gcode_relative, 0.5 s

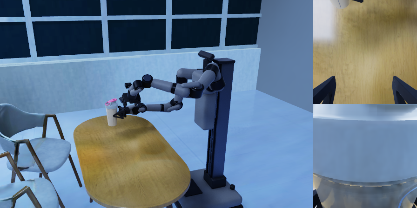R 683 -180 145, 95 33 0, 33 -95 1, 76. L 598 68 293, 0 -57 -82, -100 -3 2, 61. Base. Camera 944 1687 900, -29 -89 -34, -95 31 0

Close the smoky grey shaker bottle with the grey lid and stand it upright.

T1 G91 G1 X15.1 Y-33.4 Z-29.8 A0.1 B0.4 C-15.6 S34.3
T2 G91 G1 X1.6 Y-0.3 Z3.3 A-0.2 B-0.3 C0.2 S61.9
